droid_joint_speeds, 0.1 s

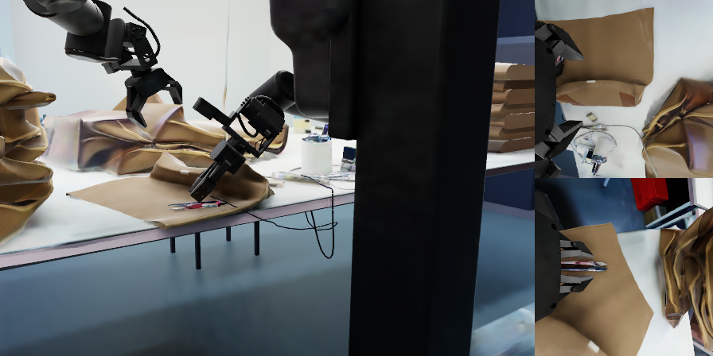R joints -26 -5 85 -108 -53 55 -40, 145 239 41, 24 62 -75, 93 -37 -1, 36. L joints -44 80 -56 -118 156 42 51, 331 228 181, 7 -42 -90, 16 -89 43, 106. Camera -819 735 284, 80 -56 -19, -58 -82 0

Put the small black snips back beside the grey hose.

[0.00, 0.03, 0.04, 0.11, 0.05, -0.07, 0.06, 0.65, 0.00, 0.00, 0.00, 0.00, 0.00, 0.00, 0.00, 0.00]
